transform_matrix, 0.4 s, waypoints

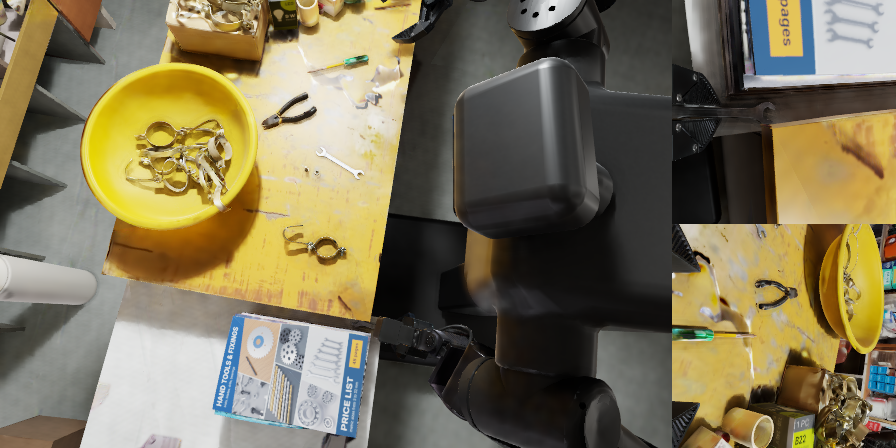R 227 -507 129, 76 33 -57, 40 -92 0, 103. L 115 174 -85, 45 -5 -89, -11 -99 0, 9. Camera 230 165 1047, 3 -20 -98, -99 -15 0
right matrix: 0.519 0.398 0.756 0.227 0.225 -0.917 0.329 -0.507 0.824 -0.001 -0.566 0.129; gripper: 0.103
left matrix: 0.888 -0.112 0.445 0.115 -0.102 -0.994 -0.046 0.174 0.448 -0.004 -0.894 -0.085; gripper: 0.009

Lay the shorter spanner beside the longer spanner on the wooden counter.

right matrix: 0.520 0.398 0.756 0.227 0.225 -0.917 0.328 -0.507 0.824 -0.001 -0.566 0.128
left matrix: 0.890 -0.118 0.441 0.060 -0.111 -0.993 -0.042 0.174 0.443 -0.011 -0.897 -0.050; gripper: 0.000
